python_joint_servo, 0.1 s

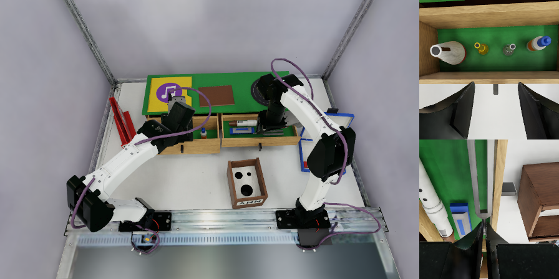R joints 22 103 100 -89 1 111, 300 -152 173, -4 -3 -100, -100 -2 4, 4. L joints -39 74 69 -48 -28 -29, 284 160 203, 70 2 -71, 0 -100 -2, 55. Camera -178 35 956, 50 1 -87, -1 -100 -2
right.servo_j([0.387, 1.796, 1.750, -1.548, 0.025, 1.936])
right.gripper.move(0.004)
left.servo_j([-0.676, 1.284, 1.201, -0.832, -0.487, -0.501])
left.gripper.move(0.055)

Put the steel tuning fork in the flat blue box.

right.servo_j([0.236, 1.586, 1.695, -1.565, 0.043, 1.776])
right.gripper.move(0.000)
